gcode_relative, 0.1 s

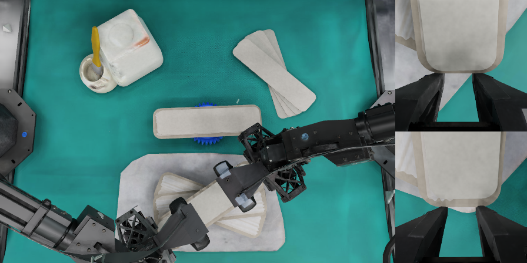R -83 -128 76, -8 9 -99, 83 56 -2, 25. L -227 87 75, 10 -10 -99, -84 -55 -3, 24. Camera -153 3 811, 20 0 -98, 1 -100 0

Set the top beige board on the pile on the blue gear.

T1 G91 G1 X7.4 Y-0.6 Z0.0 A-0.1 B0.0 C-1.7 S24.4
T2 G91 G1 X12.4 Y3.0 Z-0.4 A0.3 B0.1 C-2.1 S23.8
